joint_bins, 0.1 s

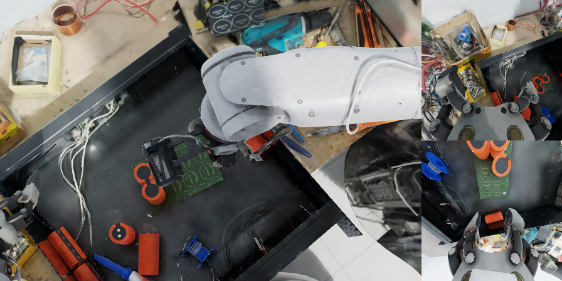R joints -4 -55 -6 -96 -19 -22 69, 396 -86 122, 2 16 -99, 100 -5 2, 54. L joints 89 -85 -93 -126 77 -7 -63, 463 238 217, 81 -14 -57, -15 -99 3, 121. Camera 228 -3 920, 22 -10 -97, -44 -90 0

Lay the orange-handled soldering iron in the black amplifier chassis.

128 137 128 121 126 128 127 114 128 128 128 128 128 128 128 255
